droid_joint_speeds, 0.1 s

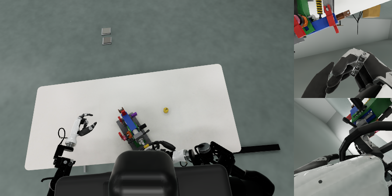R joints -3 -46 57 129 70 -38 -22, 227 -59 226, 75 66 -8, -52 51 -68, 12, tips -36 129 218, -31 157 204, -40 120 159, -60 125 150, -80 130 142. L joints 20 34 -85 -109 75 2 -1, 380 247 209, 47 -88 -1, 88 47 4, 41, tips 36 116 225, 30 173 207, 41 123 159, 61 128 151, 82 135 145. Camera 22 -29 1224, 41 -1 -91, -6 -100 -2

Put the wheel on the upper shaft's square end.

[0.46, -0.30, -0.62, -0.01, 0.41, 0.48, 0.29, 1.00, 0.000, 0.000, 0.000, 0.000, 0.000, 0.000, 0.000, 0.000, 0.000, 0.000, 0.000, 0.000, 0.000, 0.000, 0.000, 0.00, 0.00, 0.00, 0.00, 0.00, 0.00, 0.00, 0.53, 0.000, 0.000, 0.000, 0.000, 0.000, 0.000, 0.000, 0.000, 0.000, 0.000, 0.000, 0.000, 0.000, 0.000, 0.000]
